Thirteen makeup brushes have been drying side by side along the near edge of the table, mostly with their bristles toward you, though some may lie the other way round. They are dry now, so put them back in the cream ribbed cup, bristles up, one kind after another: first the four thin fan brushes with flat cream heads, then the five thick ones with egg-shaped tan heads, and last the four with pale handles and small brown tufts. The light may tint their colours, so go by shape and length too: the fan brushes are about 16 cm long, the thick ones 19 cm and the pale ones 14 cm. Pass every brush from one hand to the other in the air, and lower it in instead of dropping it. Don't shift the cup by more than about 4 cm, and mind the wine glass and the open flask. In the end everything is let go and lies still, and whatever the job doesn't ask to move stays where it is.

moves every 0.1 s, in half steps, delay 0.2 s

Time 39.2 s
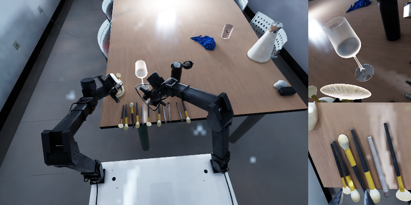C555 R488686383453585523581552474022 L454660399560532573563537432008

R511530491508492474500 L461488540477480497493
R510530489508490474500 L463494539476478496493
R511532491510488470500 L460492550472476496493
R509528492506490475500 L467492539479480496493
R510532489508490474500 L467496539477478497493
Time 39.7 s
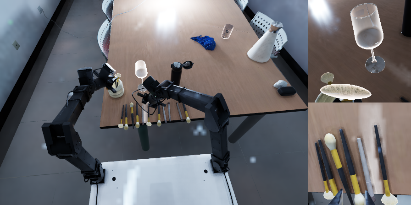C555 R489689381464589527590541482022 L447657408551543575573524436008

R511534491512490469500 L463494551472476496493
R512540488515488463500 L458496561467470496493
R512538486513486464500 L464504552466470495493
R514528492508490474500 L477508531475478497493
R512524497507492477500 L484510524479482496493
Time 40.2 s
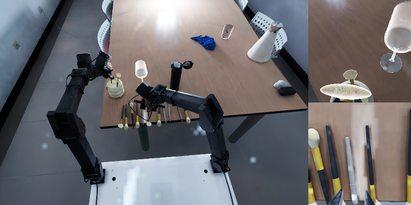C555 R489696379482592534598521495022 L438656423537558573585510449008

R510524497507494477500 L490508525482484497493
R510526494507494477500 L491510527483484499493
R511522491505494481500 L494510520483486499493
R511516495503496486500 L495504510490490499493
R511514498503496486500 L497504507492492498493
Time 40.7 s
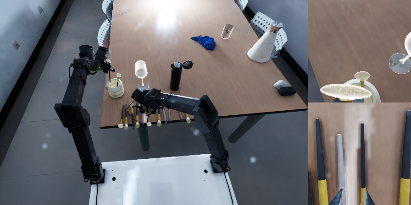C555 R490699378491592538600509501022 L435658430529568568591503458008

R510518497503496486500 L499504510493492500493
R511518495503496486500 L500506512493492500493
R511516495503496486500 L501508509490492499493
R511518495502496485500 L499506510492492498493
R510518497502498487500 L499504505493492500493
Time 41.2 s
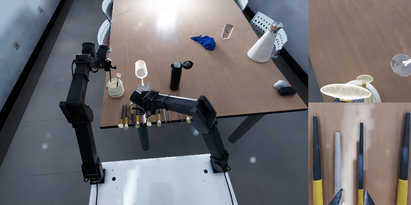C555 R490700377494591541600504504022 L435660433526571565593500463008

R510512497501498490500 L497502499496496500493
R509508499500500493500 L498498497
R509508499500500493500 L499496498
R511508498500500493500 L499496498
R511510498500500493500 L499494498
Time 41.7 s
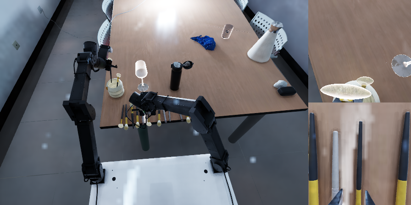C555 R490701377496591541600502505022 L435661434525573563594499465008

R508508498 L499496498
R505506497
R503504498
hold
hold
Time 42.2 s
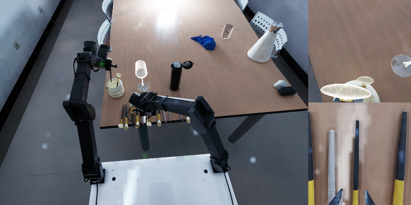C555 R491702377499591541600499505022 L435661434525573564594499465008

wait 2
R499508503 L499516498
R500516507 L496532498
R498528513 L495548499
R498534515 L493554500507500500493
R496532516 L491552501507500500493
R496526516 L493542504507500500493
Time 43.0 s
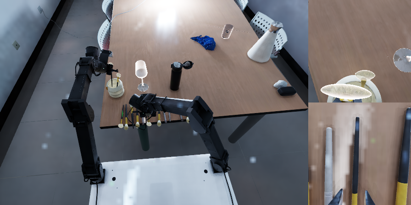C555 R491706377500591541600498506022 L435670432525575561594497466008

R496516512 L496524505507502500493
R496514509 L496518505507502500493
R496512509 L497516502507502500493
R498512508 L498514501506502499493
R497508507 L499508503506502499493
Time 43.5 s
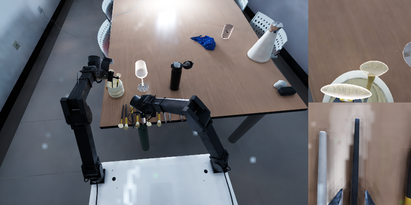C555 R491712380500591542600498506022 L433683431524575562594498467008

R496506505 L500502504
R496506505 L500502504
R496506505 L501504502
R497506507 L500506500
R498506504 L500506500
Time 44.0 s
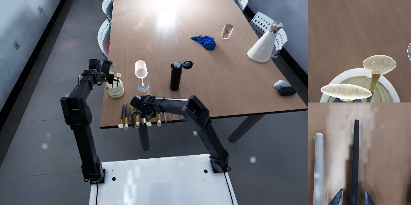C555 R491714381500591542600497506022 L433687431524574563594498467008

R498506504 L501496502
R498504501 L502492503
R500504500 L502490503
R500504500 L502490503
R498504501 L502490503
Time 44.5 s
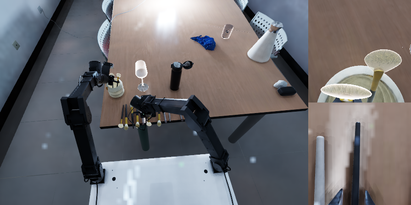C555 R491714381499591542600498506022 L433689430524574563594498467008

R500504500 L502490503
R500504500 L501492502
R499504498 L499492503
R499504498 L501494502
R501504497
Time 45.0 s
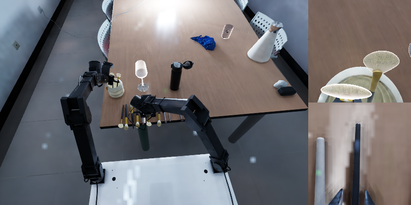C555 R490714382499591542600498506022 L433687431525573564594498466008

R501504497
R501504497
R499504498498500501478 L500500500500500500518
R499504498498500501478 L500500500500500500518
R505504497499500498490 L500500500500500500513
R507504496498500497494
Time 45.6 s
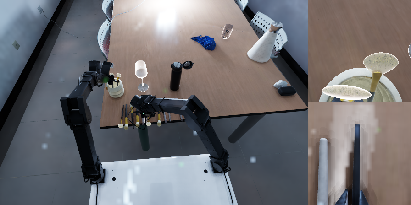C555 R490714382498591542600500506007 L433687431525573564594498466023

R505504497498500497494
R507504496498500497494
R508504498
R505486497495502503494 L498490489505506501500
R503468498494506509494 L495480480511510503500
R500442500487510522494 L496468463521518504500
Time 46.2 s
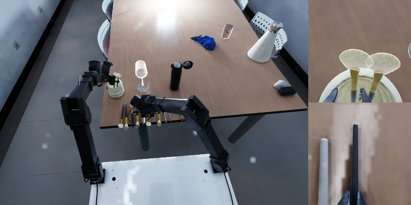C555 R490714382497591542600500506007 L433687430525572564594499465024

R487418506487514536494 L499462452528526504500
R474410511488518545494 L509464445533530504500
R472418512489518547494 L515468444533530504500
R475434508486518546494 L526476442533530504500
R473436509486518546494 L529482440533530504500
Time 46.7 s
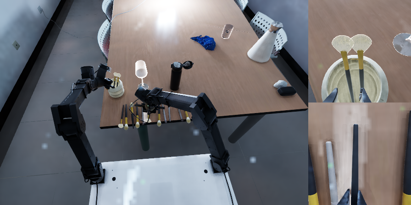C555 R491704382485594531598517495007 L433679420535561571587507451024

R471438510489518547494 L535486439534530505500
R472440512489518547494 L539490437534530505500
R471442513489518547494 L544494438533530504505
R471442513489518547494 L544496438533528504505
R474452511495512534494 L532498460521518504500
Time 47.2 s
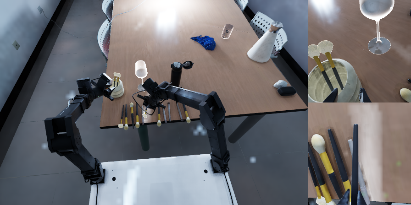C555 R488696383462590521587543476007 L441675404551543575573524436024

R474452511495512534494 L533500461521518504500
R475452513492514537494 L540506450523522503500
R476454510496510533494 L535508458517520501500
R476450515496510535494 L538502458520520502500
R476448515493514539494 L544506450525522503500
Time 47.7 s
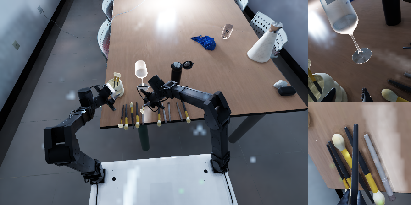C555 R486691384443580517570558459007 L450674391564528571560539430028

R477452512496510533494 L534506460518518503500
R476450515496512535494 L537504461520518502505
R475448513494514541494 L544506452525522503505
R476452510496510533494 L535508465517518501500
R480450512499508529494 L536502471520518502500
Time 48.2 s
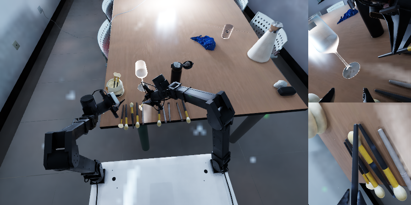C555 R484688385429569517552567446007 L459675381574518565548553430032

R481452511499508529494 L546506465524522502500
R483456510502504522494 L562510474528528504500
R485460509505502516494 L562508495528526504500
R487464506507500512494 L541506506518516503500
R489466505508500509494 L532502511513510502500
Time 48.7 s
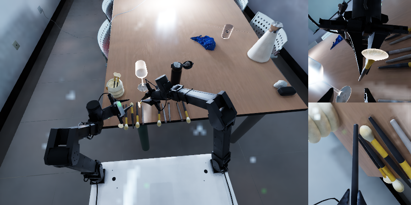C555 R482686387423561518540569440007 L471675375585507552534568434032

R489466505508498509494 L530504515510508501500
R489466505508498509494 L530508515507506500500
R490472503507498507494 L523510514505504501500
R495482503 L517508513
R497492502 L513510511501502502500
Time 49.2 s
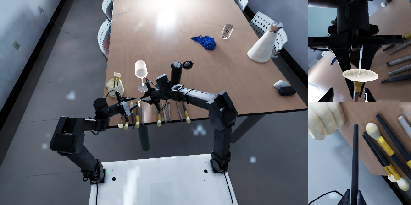C555 R481682387421558519538572442007 L478674378589503545528574439032

R498496501 L513510511
L513510511
L513510511500500500500
L511512510
L507512507
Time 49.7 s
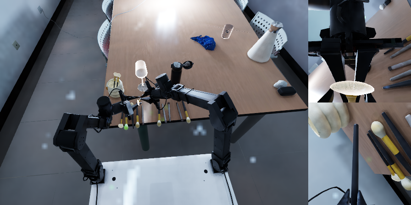C555 R481681387420557520538573442007 L481674379590503543526576440032

L503508505
L499510505
L498510504
L498510504
L500510504
L499510503
L498506501
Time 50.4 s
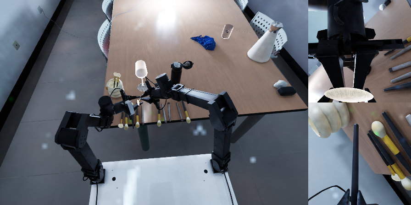C555 R481681387420557520538573443007 L483675380590502543526576440032

hold
hold
L500502500500500500467
L500502500500500500467
L500500500500500500481
